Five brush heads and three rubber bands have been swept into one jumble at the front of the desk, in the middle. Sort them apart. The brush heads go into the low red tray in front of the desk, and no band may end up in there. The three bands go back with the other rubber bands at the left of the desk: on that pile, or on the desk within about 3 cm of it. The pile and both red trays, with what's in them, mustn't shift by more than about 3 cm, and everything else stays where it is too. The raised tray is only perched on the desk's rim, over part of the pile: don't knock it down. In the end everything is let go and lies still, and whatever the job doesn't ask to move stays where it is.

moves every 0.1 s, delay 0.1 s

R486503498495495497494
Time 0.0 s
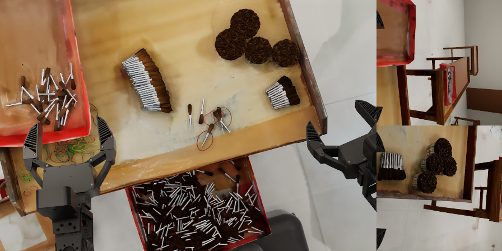C587 R568738272467558575591500541094e622727165 L450706268488528595599502512095e471735149

R471505496490490493494
R463499500490488493488
R465504499487486490488e526484596
R461504498485484488488e531470605
R459505498483483487488e530457611
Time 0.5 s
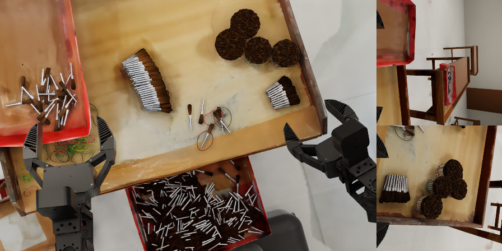C587 R553740269461570560584500555080e623725191 L450706268488528595599502512095e471735149

R462508497481483485488e521449608
R467512498482484484488e504449595
R470511501487496488488e487465564
R468507500491507493488
R465507495492512495488
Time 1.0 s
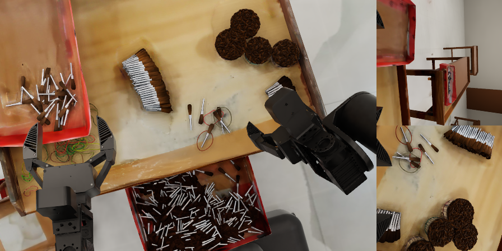C587 R535743267469588535576501565061e623709228 L450706268488528595599502512095e471735149

R464507495492515496488e482472536
R467506496493515495488
R469506497494515495488
R467506496493515496488
R468506497493515495488
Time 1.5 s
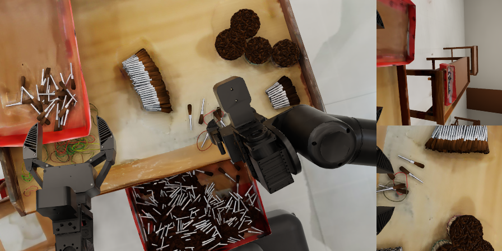C587 R516746264483595528592505539043e610698242 L450706268488528595599502512095e471735149

R482504500497509497488e477474519
R484503501498507497488
R482504499496510497488
R478503497495510498492e471487508
R490502501498506498500e485484508
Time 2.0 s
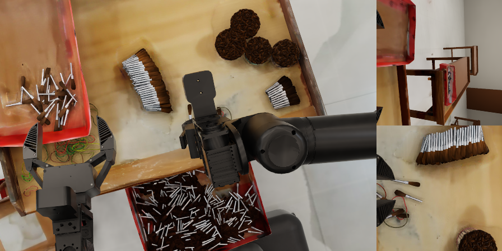C587 R506748263492597523597503523026e597691249 L450706268488528595599502512095e471735149

R492501502499504498500
R491502500498505499500
R489502499498505499500
R492502499498504499500e488483506
R493502499498504499500e489478507
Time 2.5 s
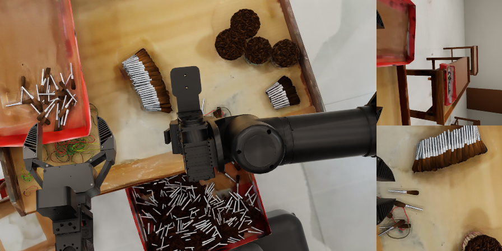C587 R500749261496598518599502514024e589687251 L450706268488528595599502512095e471735149

R496499504500503498500
R494501500499503499500
R494501500499503499500
R496501500e492482504
R498501500e496482505
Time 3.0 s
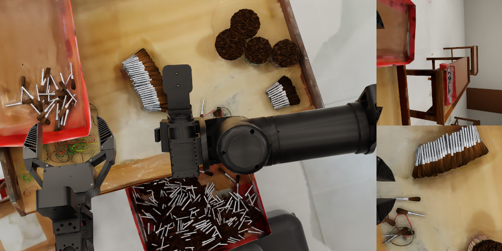C587 R498749262498599517600500509024e585682252 L450706268488528595599502512095e471735149

R501499504
hold
hold
hold
R505508508500501500494
R510514514500502500494
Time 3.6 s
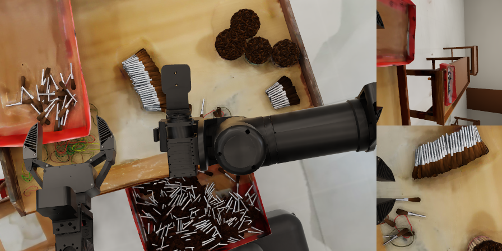C587 R497750263498598517600500509022e584678253 L450706268488528595599502512095e471735149

R511512512500502500495
R507513508e502490503
R504514507e499489503
R506512509
R503510505
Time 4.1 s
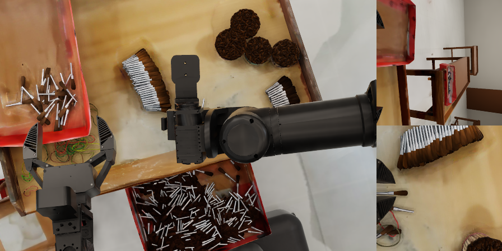C587 R501756268499598517600500507018e585676254 L450706268488528595599502512095e471735149

R502507503
R501507501
R501507500
R501508499
R501508500e497498500
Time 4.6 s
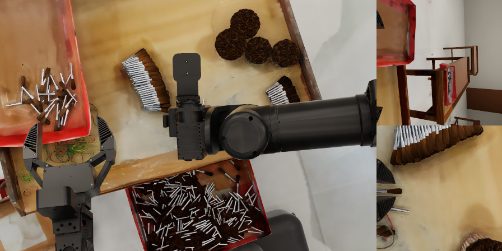C587 R501759269499598517600500507018e585677253 L450706268488528595599502512095e471735149

R501509500e497498500
R501504501
R501503500
R502503500
R502503500
R502503500
R502503500
R502503500
R502503500
R502503500
R502503500
R502503500
R502503500
R502503500
R502502500499501499494
R502502500499501499494
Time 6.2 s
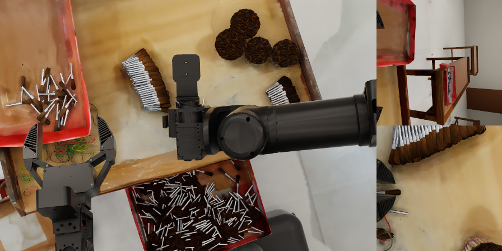C587 R501761268498598517600501507016e584676253 L450706268488528595599502512095e471735149

R502502500500500499491
R503502500500500499492
R503500500500500500493
R503498500500500500495
R502487499500500499495
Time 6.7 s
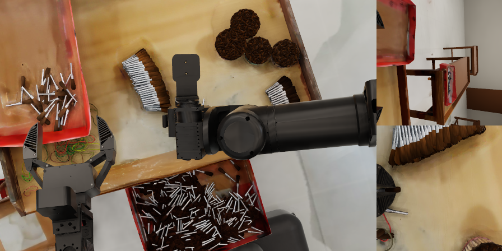C587 R501761268498599517600501507006e585676254 L450706268488528595599502512095e471735149

R501477498500500499495
R501471491500500501504
R504471484
R503482488
R500493496
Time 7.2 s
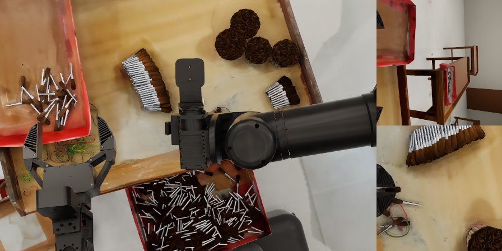C587 R502750264499599517600500507006e587672255 L450706268488528595599502512095e471735149

hold
hold
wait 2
R500502487501498500500
R499504472502495500500
R500506463502493500500
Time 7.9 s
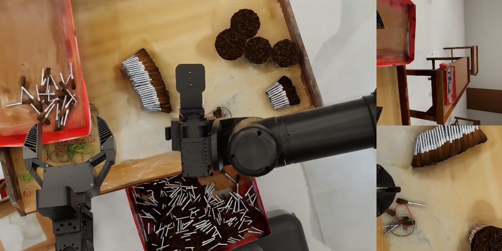C587 R503750259498598519600500509006e587672255 L450706268488528595599502512095e471735149

R500506463502493500500
R500506464502493500500e493495500
R500507464501493501500e490492501
R500505466502493500500
R501505466503494500500
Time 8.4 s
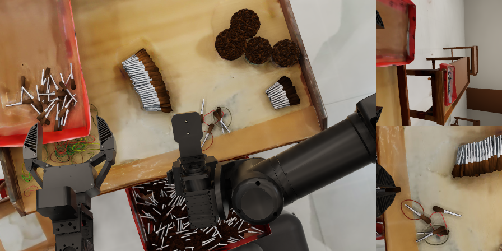C587 R503752242495597522598501520006e584672254 L450706268488528595599502512095e471735149

R500508465502493500500
R501512464501493500500
R501516468502494500500e481502496
R502521469502494500500e480504495
R502525477503493500500
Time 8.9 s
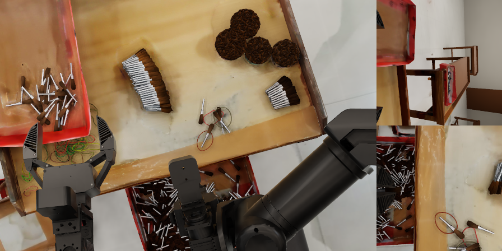C587 R503757227491597525596501529006e578674253 L450706268488528595599502512095e471735149

R502530480502493500500
R502533486502494500500
R502535491502494500500
R502536494502494500500e502526492
R503536496502494500500e506530491
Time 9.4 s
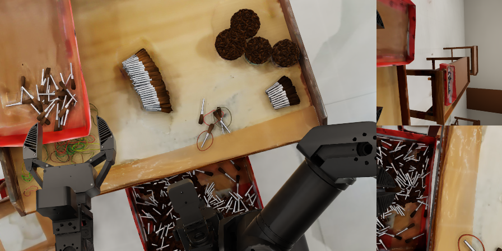C587 R502773219486595528591501542006e572682249 L450706268488528595599502512095e471735149

R504537496501495499500
R503536496502494499500
R502535497502494500500e507528488
R503537496502495500500e513534486
R504537496
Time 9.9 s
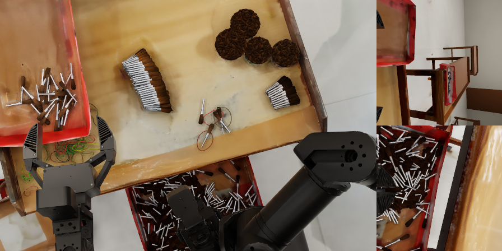C587 R503791218483594530587499550006e574695244 L450706268488528595599502512095e471735149

R501532495
R501522498e510522488
R501514499500499500518e514521489
R501512499499501500518
R500506499499500500514
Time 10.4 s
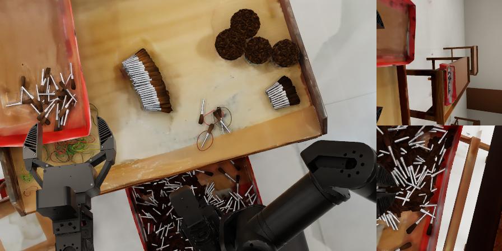C587 R504802217483594530586499550018e579705239 L450706268488528595599502512095e471735149

R500501499500500500505
R499485498e512505498
R500471497e516503501
R498480496
R497493497
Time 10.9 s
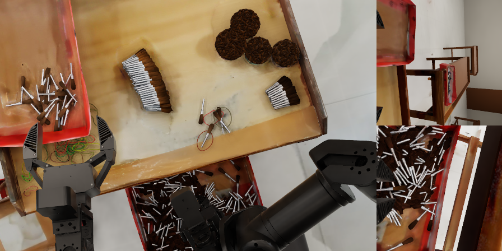C587 R504795216483594530587499550023e582706239 L450706268488528595599502512095e471735149

hold
hold
R500486501499503500500
R500472503498506500500
R497465504498507500500
R497466503498507500500
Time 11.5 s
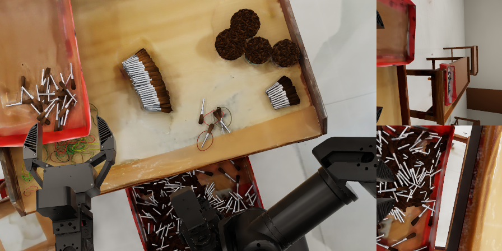C587 R504786217486595529590499544023e583704240 L450706268488528595599502512095e471735149

R497466503498507501500e503495504
R498465504498507501500e502494505
R498466504498507500500
R498466504498507500500
R498467508498508501500
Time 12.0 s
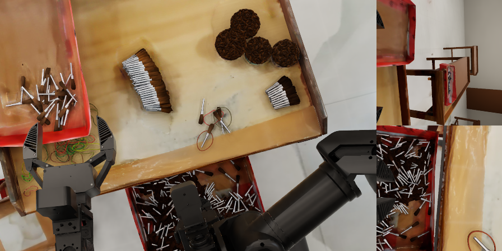C587 R504769219491596527595500532023e583698244 L450706268488528595599502512095e471735149

R498466513499507501500
R500470519499507500500e496465516
R500473523499507500500e501469513
R500478529499507500500
R501483532499507500500
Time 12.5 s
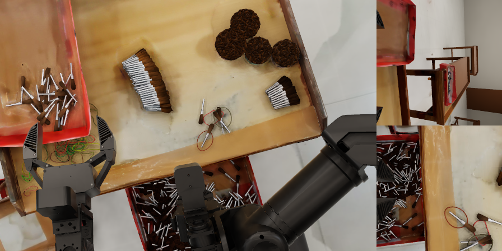C587 R504756228495597524598500519023e582685250 L450706268488528595599502512095e471735149

R502489534498508501500
R502493534498508501500e509477508
R503495535499508500500e506474508
R504494538500507499500
R505496536498507499500
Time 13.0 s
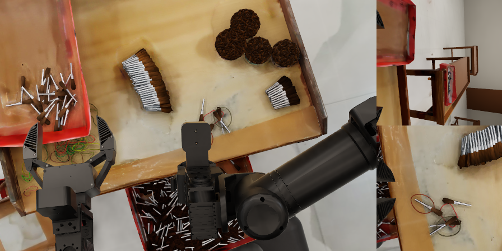C587 R505752243497598522600501508023e586677254 L450706268488528595599502512095e471735149

R503495536498508500500
R502495533499508500500e502483503
R502496527499506500500e500482503
R502496524500505500500
R502500513
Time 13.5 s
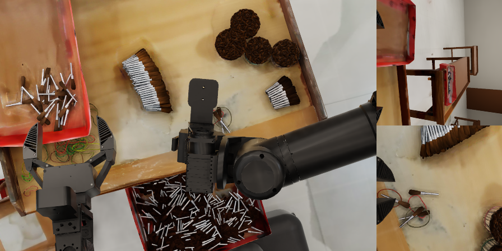C587 R506750258500598519600500496023e589671255 L450706268488528595599502512095e471735149

R501499511500502500500
R501499511499502500500
R501498512
R501499510500502500500
R500499508500502500500
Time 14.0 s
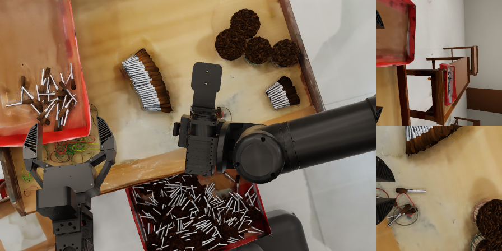C587 R507750264502598518600500492023e589670255 L450706268488528595599502512095e471735149

R500499507
R500498507499502500500
R500498507
R500499506
R500500502
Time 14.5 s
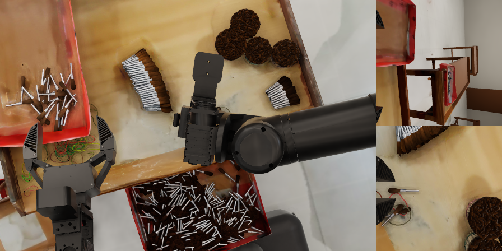C587 R507749267502599517599499489023e589670255 L450706268488528595599502512095e471735149

hold
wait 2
R501508508500501500494
R502516515500501500494
R504524515500501500489
R503527513500500500491
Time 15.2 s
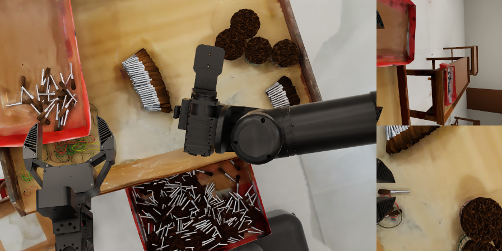C587 R507754272501598517599501488017e589671255 L450706268488528595599502512095e471735149

R503521506500500499494
R502515502
R500510499
R501508499e501509498
R501505499500500500495e502508498
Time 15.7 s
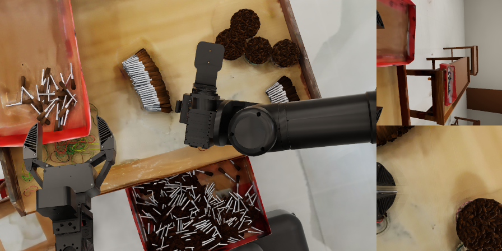C587 R508761273502598518599500488011e588675254 L450706268488528595599502512095e471735149

R501503499499500500495
R501502500500500500495
R501502500500500500495
R501500500
R501497500
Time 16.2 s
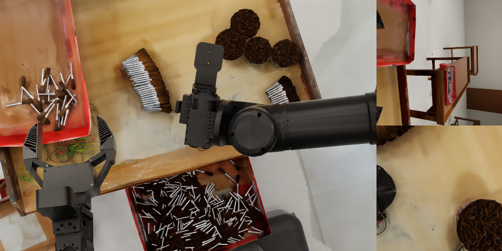C587 R508761273502598517599500488004e589675254 L450706268488528595599502512095e471735149

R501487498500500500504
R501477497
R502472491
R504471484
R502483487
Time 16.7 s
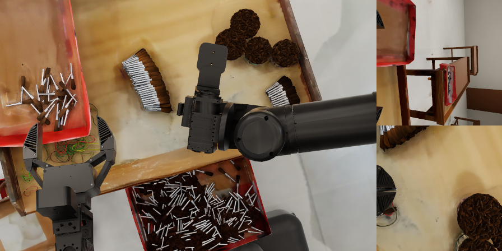C587 R509751269502598517599500488003e591673255 L450706268488528595599502512095e471735149

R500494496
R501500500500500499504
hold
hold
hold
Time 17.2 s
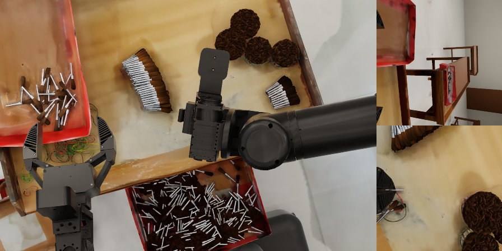C587 R509749269502598518599500489000e591671255 L450706268488528595599502512095e471735149

hold
R499500491504501499524
R497500485507501499524
R495500480506499499519
R499500489503500499507e491489501
R499500491503500500500e491486502
R499498494505500500500
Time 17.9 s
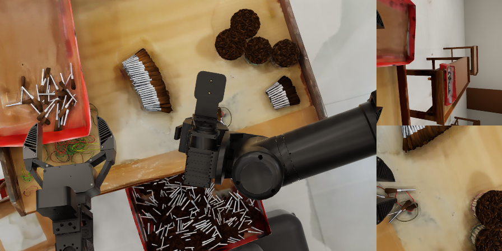C587 R509749263504597525599500487023e588670255 L450706268488528595599502512095e471735149

R498500491504499499500
R499500493503500499500
R498500494503500500500e490490500
R498500493503500500500e488488500
R499499494504500499500
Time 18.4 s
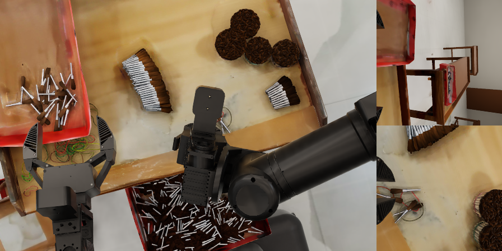C587 R508749259505595532599500486023e583666255 L450706268488528595599502512095e471735149

R500500495
R500500498
hold
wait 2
R501504511496498501494
R503509522492497502494
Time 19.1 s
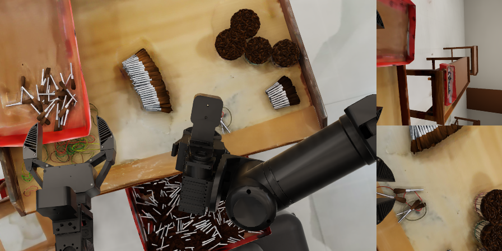C587 R508750258504595532599499489022e582665255 L450706268488528595599502512095e471735149

R504511531490499502488
R503510526491499501491
R502506518495500501494
R501508512497500501500e507515499
R500512509497500501500e505519498
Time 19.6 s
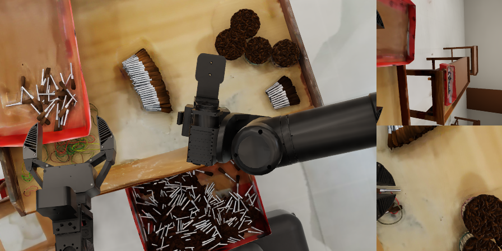C587 R509754270502598520600499492011e589667255 L450706268488528595599502512095e471735149

R501513508497501501500
R500509506
R500506505
R500506502
R500507500
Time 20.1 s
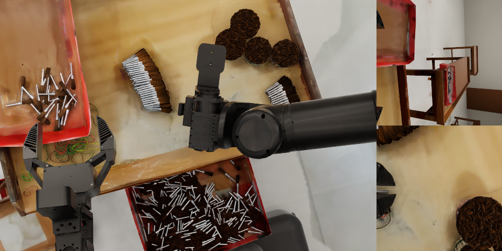C587 R509758273502598518600500491011e590671255 L450706268488528595599502512095e471735149

R500509498e501512498
R500509499e501513498
R499508498
R499504500
R500502499
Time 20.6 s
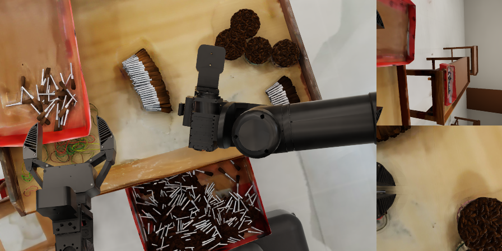C587 R509761273502598518600500491011e590675254 L450706268488528595599502512095e471735149

R500502498
R500502498
R500502498
R500502498
R500502498
R500502498
R501502499
R501502499
R500502498
R500502499
R501502499
R501502499499499500495
R500502498499499500495
R501502498499500500495
R502501499
R502499499
